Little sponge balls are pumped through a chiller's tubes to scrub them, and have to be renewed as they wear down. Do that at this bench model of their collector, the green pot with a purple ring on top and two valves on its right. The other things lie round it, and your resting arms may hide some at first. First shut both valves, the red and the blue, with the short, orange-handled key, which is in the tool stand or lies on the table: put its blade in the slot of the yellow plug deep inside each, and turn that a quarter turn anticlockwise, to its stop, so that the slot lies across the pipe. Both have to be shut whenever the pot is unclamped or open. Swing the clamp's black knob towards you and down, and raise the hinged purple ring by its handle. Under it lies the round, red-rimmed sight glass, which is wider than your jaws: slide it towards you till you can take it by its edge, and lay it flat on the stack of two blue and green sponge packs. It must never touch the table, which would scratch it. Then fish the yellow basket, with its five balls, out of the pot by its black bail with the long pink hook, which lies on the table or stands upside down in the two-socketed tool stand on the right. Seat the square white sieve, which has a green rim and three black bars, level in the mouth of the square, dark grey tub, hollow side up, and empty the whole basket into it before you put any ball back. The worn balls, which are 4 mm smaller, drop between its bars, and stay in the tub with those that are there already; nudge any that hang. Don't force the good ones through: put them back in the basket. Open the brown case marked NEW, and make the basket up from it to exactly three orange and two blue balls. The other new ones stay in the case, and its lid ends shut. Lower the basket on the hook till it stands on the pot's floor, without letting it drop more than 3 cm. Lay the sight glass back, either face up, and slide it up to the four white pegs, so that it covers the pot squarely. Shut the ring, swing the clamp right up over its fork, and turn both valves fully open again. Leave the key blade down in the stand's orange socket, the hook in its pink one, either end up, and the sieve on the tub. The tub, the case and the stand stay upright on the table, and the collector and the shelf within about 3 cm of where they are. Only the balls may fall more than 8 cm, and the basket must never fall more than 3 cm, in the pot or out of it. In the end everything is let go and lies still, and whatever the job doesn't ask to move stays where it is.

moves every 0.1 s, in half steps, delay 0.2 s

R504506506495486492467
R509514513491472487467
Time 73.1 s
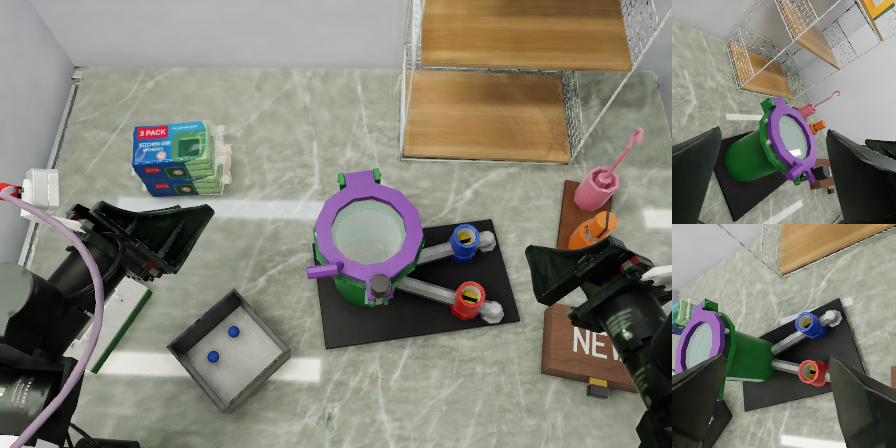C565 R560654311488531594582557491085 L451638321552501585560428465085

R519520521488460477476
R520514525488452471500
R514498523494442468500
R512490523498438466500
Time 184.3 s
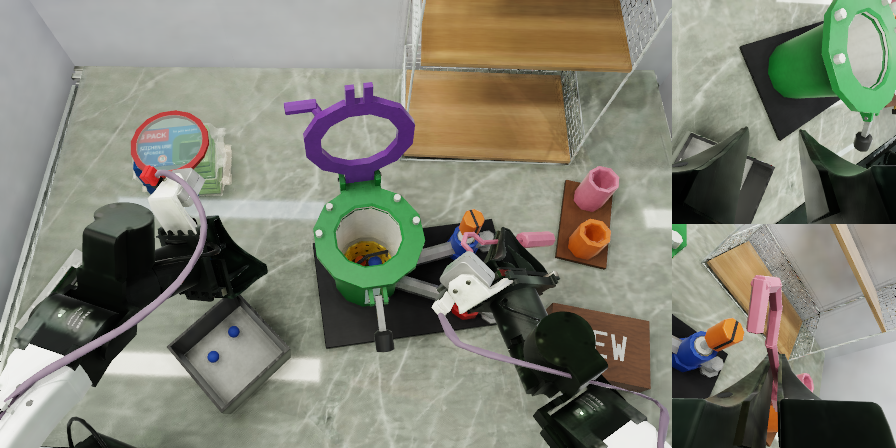C565 R543665324475507597555419520005 L464671316559557557579446472040

R471512454508502461496 L516488465496522530500
R463516450507500459496 L518484463496524530500
R465518452509502457496 L515484461496524532500
R471520458507504459496 L514484465496522530500
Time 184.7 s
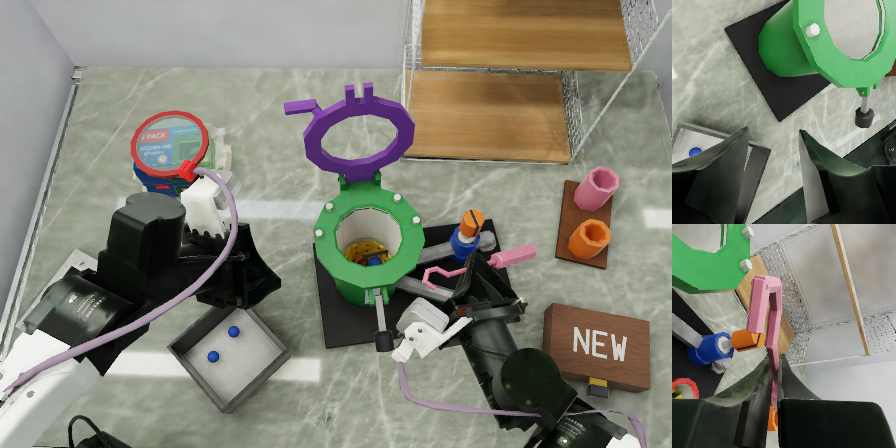C565 R532665314469508595537409520005 L469669311558566547581457460040

R463516454509500457496 L513484461496524532500
R463508454511500461496 L511484459496524534500
R467502460512502465496 L510484463496522532500
R457496459512500467496 L511482461496524532500
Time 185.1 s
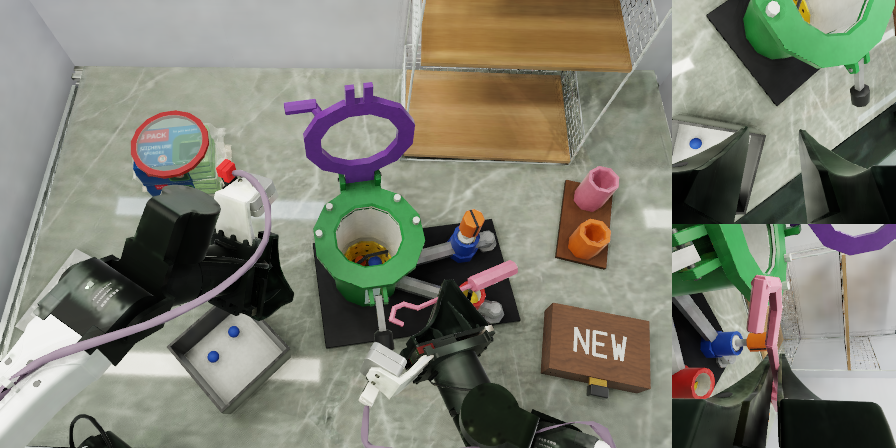C565 R524669306467513593515403519005 L474667306555574539580467450040

R453486459514500469496 L509484459496524534500
R456482465512500473496 L506484464496520532500
R449490459510498469496 L507482459496522532500
R451496459510498465496 L505482460496522534500
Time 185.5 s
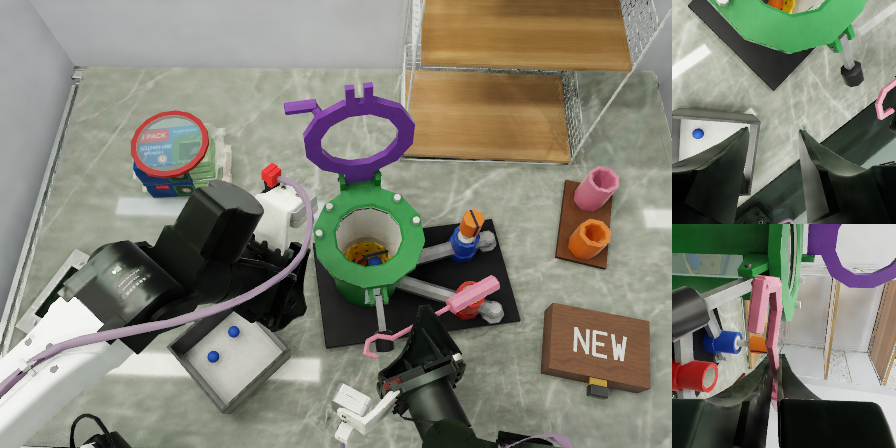C565 R514670298463515592496401515005 L480665301551581530575476438040

R455500463510500465496 L504482464496522532500
R447508463510498463496 L510482465498522528500
R444512470509498461496 L510482469500522526500
R438512472510498463496 L514478469500522524500
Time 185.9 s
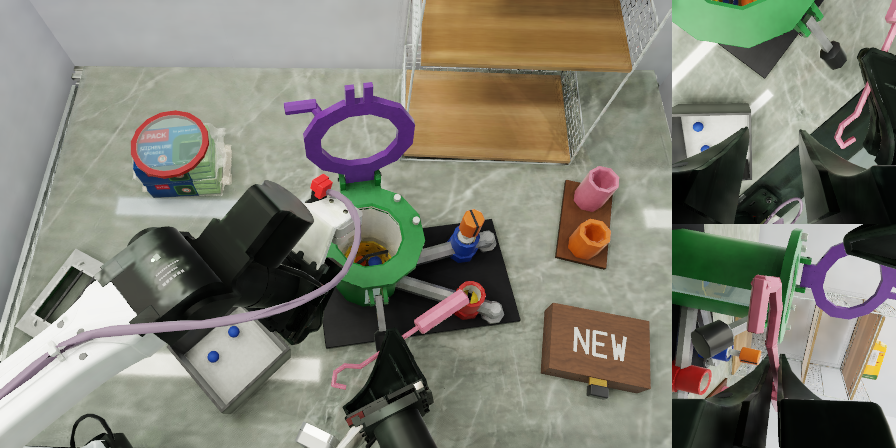C565 R504671291461518590480403511005 L485662297544587523569484429040

R430516478508496463496 L507480478501514518500
R429520487508498465496 L493486484501506514500
R430522497508498469496 L477492489499500512500
R446518500508498473496 L478492493501498510500
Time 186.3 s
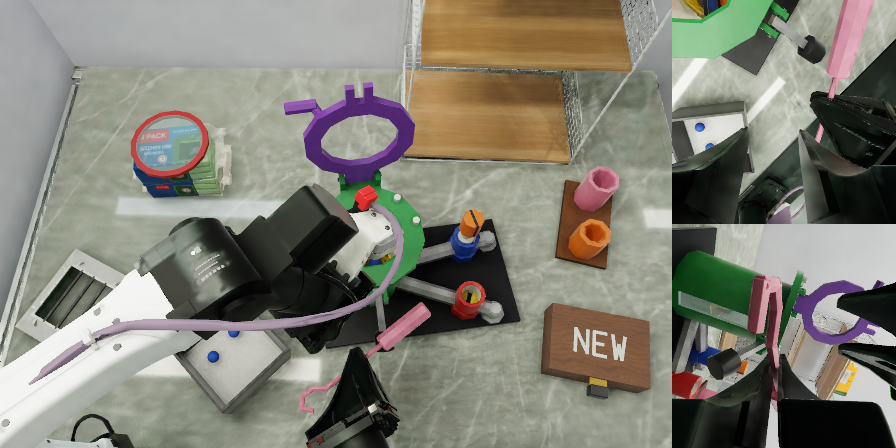C565 R493673287460521589466406507005 L489661294541589519562488423040

R456516501507498478496 L484490495500498506500
R460510503505498484496 L486490497
R460508503505498486496 L490490497
R466512502505498488496 L492492497
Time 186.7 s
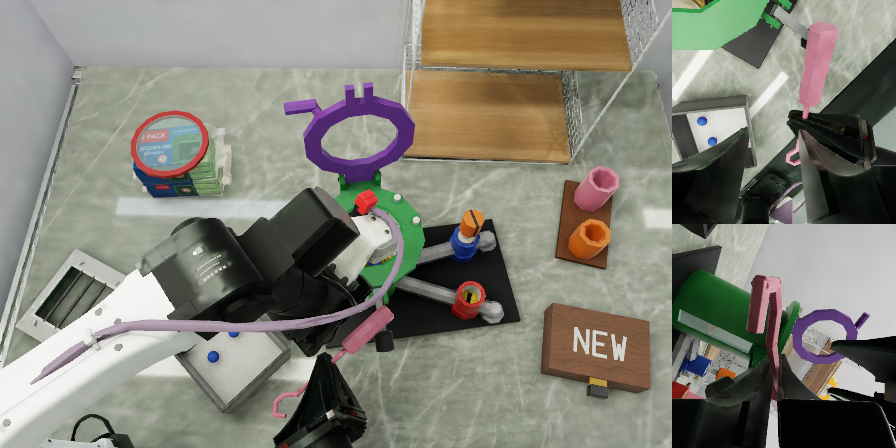C565 R483677287461524589454411504005 L487661294538591519563490423040

R474512504503498488496 L496494496
R476510504503498490496 L498498496
R476504504502500494496
R478504503502498494496
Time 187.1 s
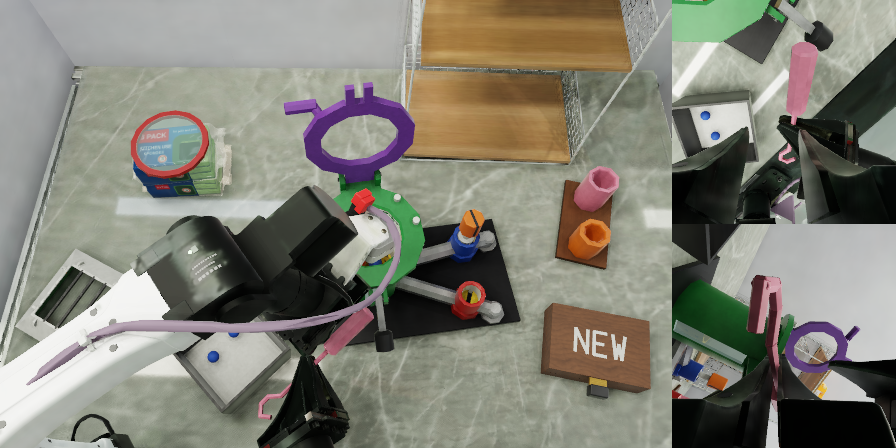C565 R479678287462525589450414502005 L486660293536591519563491423040

R480508503502498494496
R482510503501498492496
R486508503502498494496
R488504503
